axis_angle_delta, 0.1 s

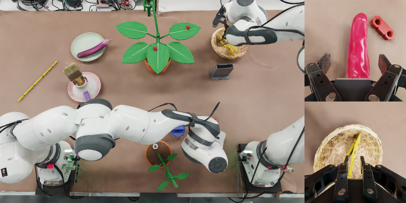R 690 -419 133, 29 -17 -94, 82 -47 34, 24. L 105 -262 35, 50 -13 -85, 29 -91 31, 78. Camera -84 17 1053, 35 1 -94, 0 -100 -1

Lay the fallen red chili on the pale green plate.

right position: 0.0 0.0 0.0; gripper: 2.3
left position: -0.1 -0.5 -0.4; rotation: -0.01 0.56 -0.83 1.8; gripper: 7.8
